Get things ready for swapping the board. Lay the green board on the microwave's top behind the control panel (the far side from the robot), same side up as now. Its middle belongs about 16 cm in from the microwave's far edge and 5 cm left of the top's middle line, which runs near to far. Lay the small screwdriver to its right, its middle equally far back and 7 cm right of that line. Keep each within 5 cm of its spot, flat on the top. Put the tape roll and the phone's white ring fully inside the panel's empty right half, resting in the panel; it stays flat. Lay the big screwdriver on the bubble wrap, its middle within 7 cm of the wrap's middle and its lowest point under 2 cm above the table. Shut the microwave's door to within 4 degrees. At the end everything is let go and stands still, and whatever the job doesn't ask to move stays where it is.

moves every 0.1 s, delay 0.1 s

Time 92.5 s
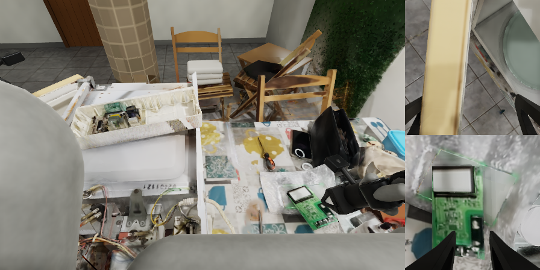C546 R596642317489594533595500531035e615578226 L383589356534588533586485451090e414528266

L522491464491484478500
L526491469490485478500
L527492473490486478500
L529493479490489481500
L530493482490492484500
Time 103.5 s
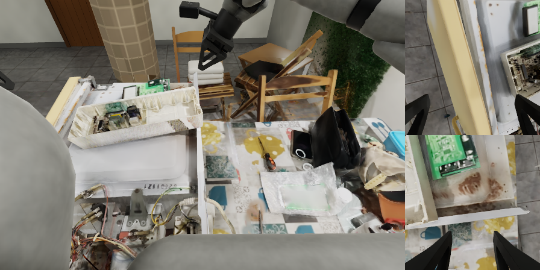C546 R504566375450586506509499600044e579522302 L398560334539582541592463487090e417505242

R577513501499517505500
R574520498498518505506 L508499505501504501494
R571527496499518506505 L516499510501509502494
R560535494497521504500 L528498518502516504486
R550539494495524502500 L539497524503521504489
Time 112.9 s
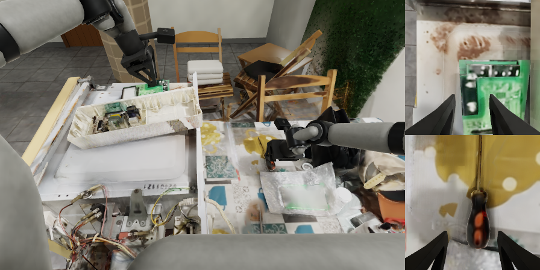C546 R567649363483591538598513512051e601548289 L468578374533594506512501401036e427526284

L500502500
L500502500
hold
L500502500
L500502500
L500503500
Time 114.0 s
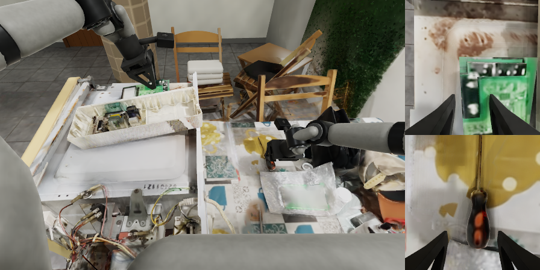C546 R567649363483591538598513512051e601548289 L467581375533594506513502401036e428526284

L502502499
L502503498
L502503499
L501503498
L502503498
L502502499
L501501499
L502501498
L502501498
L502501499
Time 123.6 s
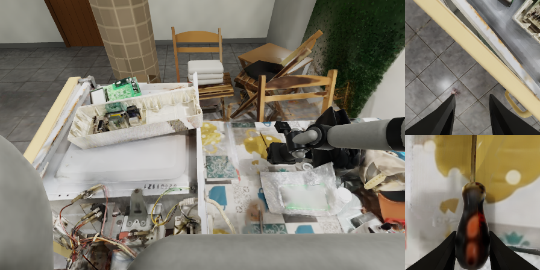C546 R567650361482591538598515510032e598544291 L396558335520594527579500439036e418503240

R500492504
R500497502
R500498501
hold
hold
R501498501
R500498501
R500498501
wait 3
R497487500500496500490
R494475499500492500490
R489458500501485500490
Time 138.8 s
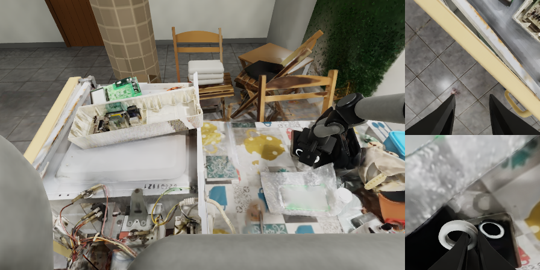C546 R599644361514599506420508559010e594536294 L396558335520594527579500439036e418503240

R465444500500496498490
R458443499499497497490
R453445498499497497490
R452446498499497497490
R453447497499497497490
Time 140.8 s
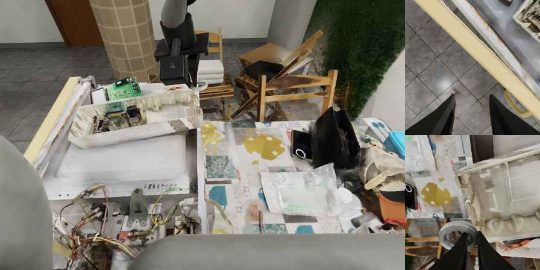C546 R494565347517598510402517506010e560500295 L396558335520594527579500439036e418503240

R471530495504492502490e479503502
R483532498506497500490
R489525498504499501490
R494520498
R496515499
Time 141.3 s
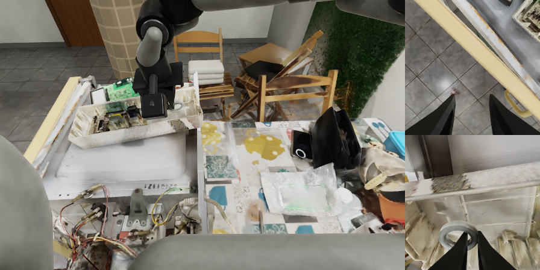C546 R483578345514598517401514497010e551503297 L396558335520594527579500439036e418503240

R498514500
R498508500501499500514
R498503500501500500508
R498500500500500501506
hold
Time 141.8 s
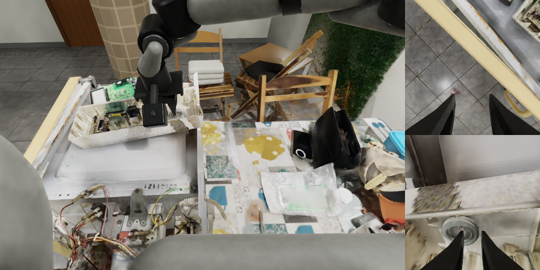C546 R482583345514597518401515498018e551505298 L396558335520594527579500439036e418503240

hold
hold
hold
hold
hold
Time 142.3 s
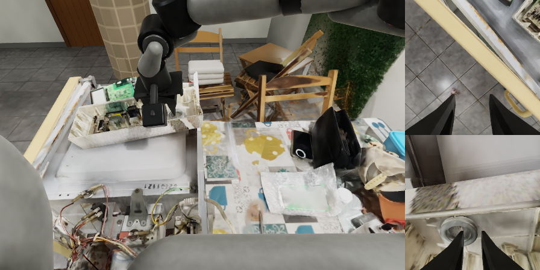C546 R482583345513598518401514497018e551505298 L396558335520594527579500439036e418503240

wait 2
R501486500497500500500
R503473500494500500500
R510460503491502500500
R519456505489503499500
R537469510495512499500
R552484512502520499500e528475481
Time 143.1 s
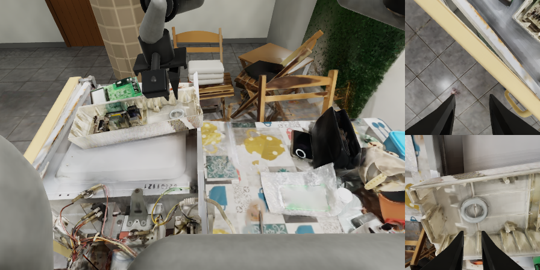C546 R486569345514599504401514498018e554503297 L396558335520594527579500439036e418503240

R567497512504524498509e535474476
R571498515505525499509
R572508515505527499511
R571515514505528499507
R566524512504524500505
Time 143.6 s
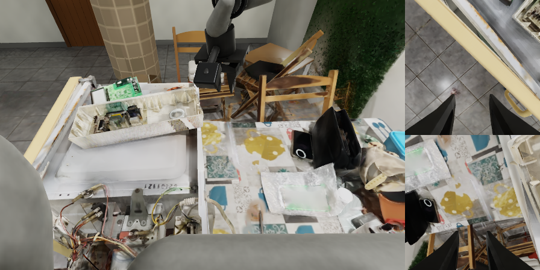C546 R520571352518598504409515539029e570495288 L396558335520594527579500439036e418503240

R563529512503521501500
R560536512503519502500
R559543511502519501500
R557547510502518501500
R555548512503517501500e522527507
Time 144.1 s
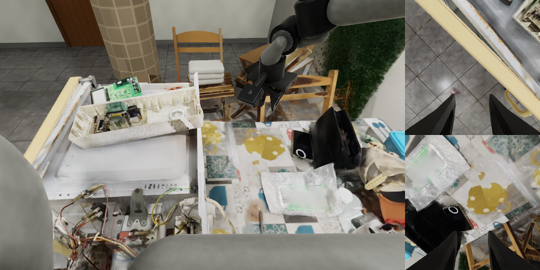C546 R549589358517599503428510569032e582500286 L396558335520594527579500439036e418503240

R554551511502518501500e522530509
R554553510502520502500
R552551510502519502500
R552551510502519501500
R552552510502519501500
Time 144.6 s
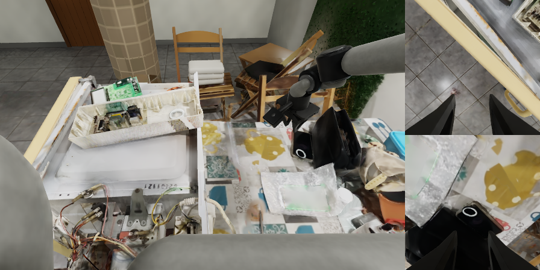C546 R576615364515599503453505588032e589515291 L396558335520594527579500439036e418503240

R551553509502518501500
R544552507502516501500
R537551505502514501500
R522546503500508501500
R512541501
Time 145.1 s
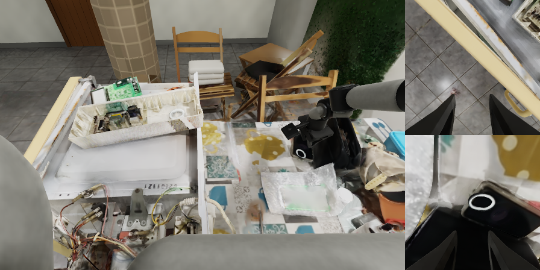C546 R600640369515599503479500598032e590535296 L396558335520594527579500439036e418503240

R502531501
R499523500e494519504
R498516500e496514502
R500514498
R501508498
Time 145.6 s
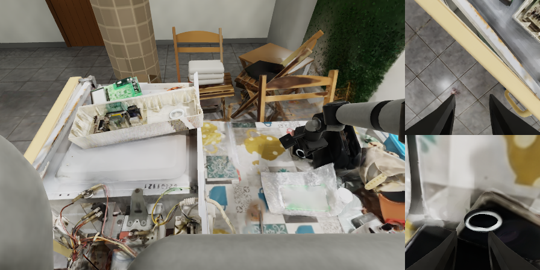C546 R601653370514599503480500598032e585547299 L396558335520594527579500439036e418503240

hold
R499498501
R500498502
R501497502
R500498501
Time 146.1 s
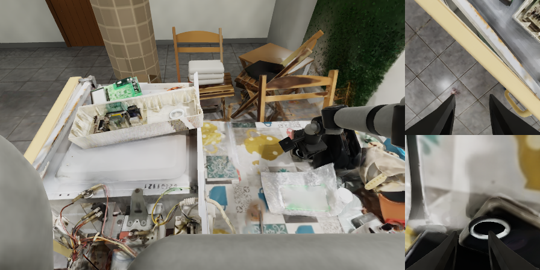C546 R601655369514599502480501598032e584549300 L396558335520594527579500439036e418503240

hold
R501498500
R501498500
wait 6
R501503498500498500500
R502506497500497500500
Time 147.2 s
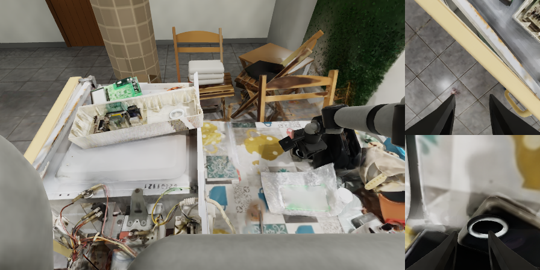C546 R601655370514599503480500598032e584549300 L396558335520594527579500439036e418503240

R501508497
R501509497
R496508499
R496507500
R498504499500499500467
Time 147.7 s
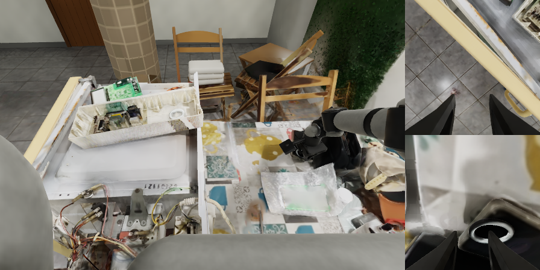C546 R602658369514599503478500597032e583551300 L396558335520594527579500439036e418503240

R499502499500500500467
R498501499500500501482
R500501499500500500491
R499500500500500500491
R499500500500500500491
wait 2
R500491499
R500481499
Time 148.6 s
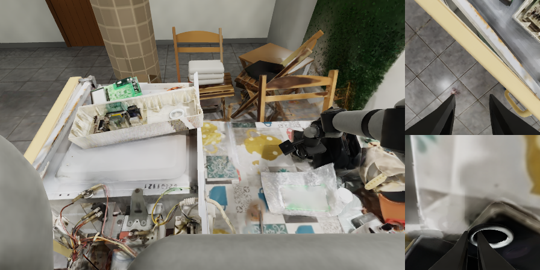C546 R602658369514599503477500597009e583551300 L396558335520594527579500439036e418503240

R501471501
R506464505
R506470503
R504478500
R502488499
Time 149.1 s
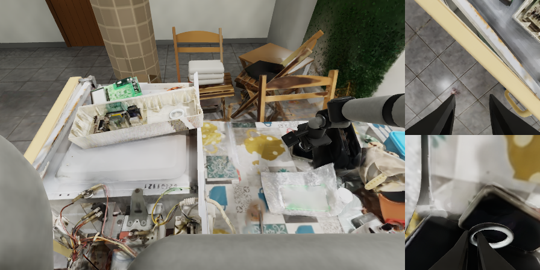C546 R601647370514599505477499597009e589542298 L396558335520594527579500439036e418503240

R502495499
R502498499
R501498499
R500498499
R501498499
R501499499
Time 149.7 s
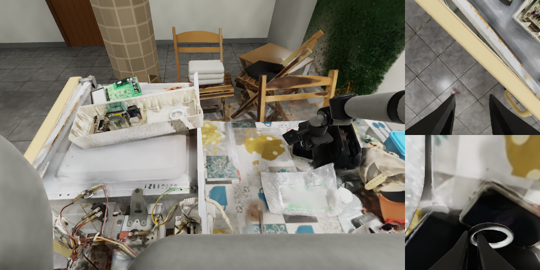C546 R602645370514599504477499597009e590540297 L396558335520594527579500439036e418503240

hold
R497487499500499500491
R494475498500497501491
R484457499500496500491
R479448499501497499491
R465445497
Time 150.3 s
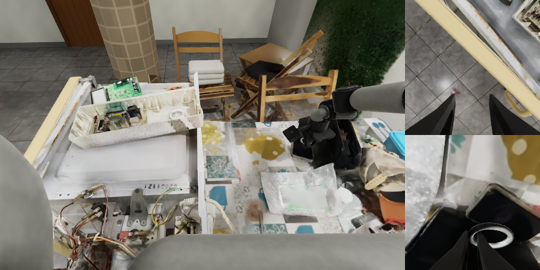C546 R597636367514599503473501596009e592531294 L396558335520594527579500439036e418503240

R457445494501499499491
R452446492500499498491
R451447492
R451448492500499498491
R451450491
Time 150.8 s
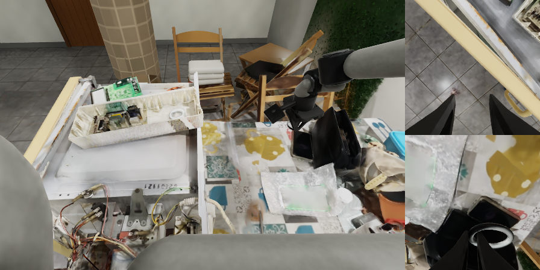C546 R575610362516599502473502596009e591512288 L396558335520594527579500439036e418503240

R448450491500498498491e489476494
R446450490e487478495
R445452491501498499491
R445453491501498498491
R441456490500497498491
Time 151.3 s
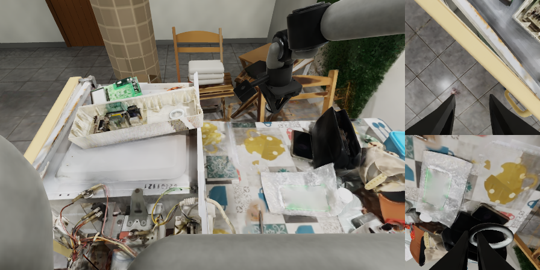C546 R550587355520598501473505596009e584501286 L396558335520594527579500439036e418503240

R438458488500497499491
R436463488499490503491
R435466488498482506491
R435471487497479507491
R434474486497480507492
